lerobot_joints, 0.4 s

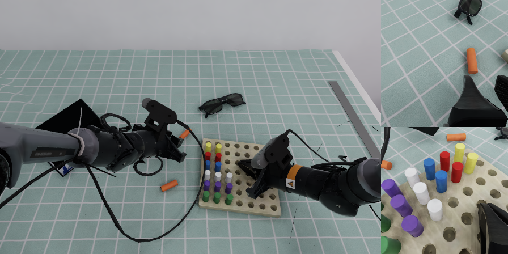R joints 16 109 -28 -36 -47 10, 331 -114 25, 58 60 -55, 71 -70 -1, 0. L joints -32 109 -52 27 -15 -20, 400 60 41, 60 -45 -66, -61 -80 0, 30. Camera 25 32 554, 63 -2 -78, -2 -100 2
{"right_j1.pos": 15.6, "right_j2.pos": 108.6, "right_j3.pos": -27.9, "right_j4.pos": -36.5, "right_j5.pos": -46.5, "right_j6.pos": 9.8, "right_grip.pos": 0, "left_j1.pos": -31.5, "left_j2.pos": 109.4, "left_j3.pos": -52.2, "left_j4.pos": 26.8, "left_j5.pos": -15.1, "left_j6.pos": -19.7, "left_grip.pos": 30}

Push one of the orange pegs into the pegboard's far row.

{"right_j1.pos": 15.6, "right_j2.pos": 108.5, "right_j3.pos": -28.4, "right_j4.pos": -37.7, "right_j5.pos": -44.5, "right_j6.pos": 10.9, "right_grip.pos": 0, "left_j1.pos": -31.6, "left_j2.pos": 119.0, "left_j3.pos": -61.6, "left_j4.pos": 28.6, "left_j5.pos": -16.0, "left_j6.pos": -21.0, "left_grip.pos": 31}
